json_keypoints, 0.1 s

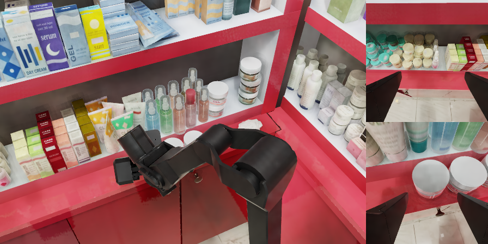R 393 -145 14, 68 -16 -71, -21 -98 1, 65. L 349 238 272, 75 3 -66, 2 -100 -2, 86. Camera -125 -4 724, 63 -28 -73, -41 -91 -1
{"right": {"points": [311.3, -126.6, 99.4, 402.4, -103.9, 13.4, 384.5, -186.8, 14.4]}, "left": {"points": [259.3, 234.6, 351.6, 350.6, 184.8, 271.6, 348.3, 290.8, 273.3]}}

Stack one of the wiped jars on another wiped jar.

{"right": {"points": [311.2, -124.1, 95.8, 403.0, -101.9, 10.2, 383.9, -185.3, 11.0]}, "left": {"points": [259.3, 234.4, 351.6, 350.6, 184.6, 271.6, 348.3, 290.6, 273.3]}}
